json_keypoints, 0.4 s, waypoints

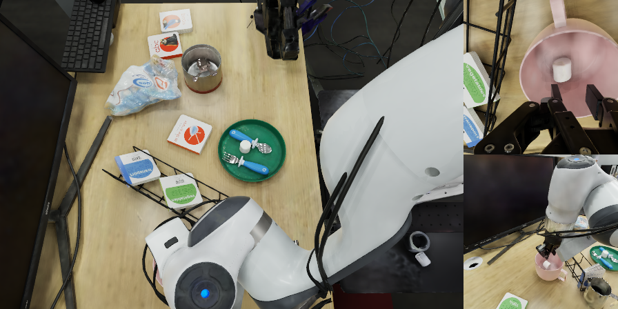R 563 229 117, 23 -15 -96, 22 97 -10, 33. Camera 454 275 851, 0 -37 -93, -100 1 0
{"arm": {"points": [536.3, 246.8, 232.6, 557.7, 203.2, 119.7, 569.2, 254.5, 114.5]}}

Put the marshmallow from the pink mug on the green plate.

{"arm": {"points": [553.6, 236.6, 167.0, 571.7, 193.0, 53.7, 581.7, 243.8, 47.7]}}
